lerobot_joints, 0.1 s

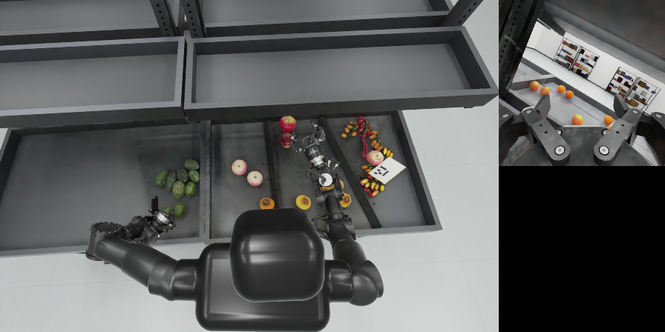R joints 36 1 84 32 -12 36 -5, 617 -183 365, 92 37 12, 27 -84 47, 87. L joints -41 54 12 -88 -71 27 -24, 259 463 108, 29 28 -92, 56 73 39, 56. Camera 23 24 1333, 38 2 -92, 2 -100 -1
{"right_j1.pos": 36.3, "right_j2.pos": 1.2, "right_j3.pos": 84.1, "right_j4.pos": 32.0, "right_j5.pos": -11.9, "right_j6.pos": 35.7, "right_j7.pos": -5.5, "right_grip.pos": 100, "left_j1.pos": -41.2, "left_j2.pos": 54.1, "left_j3.pos": 12.1, "left_j4.pos": -87.5, "left_j5.pos": -70.7, "left_j6.pos": 26.9, "left_j7.pos": -24.2, "left_grip.pos": 65}

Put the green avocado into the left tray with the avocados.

{"right_j1.pos": 36.3, "right_j2.pos": 1.2, "right_j3.pos": 84.1, "right_j4.pos": 32.0, "right_j5.pos": -11.9, "right_j6.pos": 35.7, "right_j7.pos": -5.5, "right_grip.pos": 100, "left_j1.pos": -36.1, "left_j2.pos": 48.0, "left_j3.pos": 14.3, "left_j4.pos": -72.6, "left_j5.pos": -67.8, "left_j6.pos": 19.0, "left_j7.pos": -18.2, "left_grip.pos": 18}
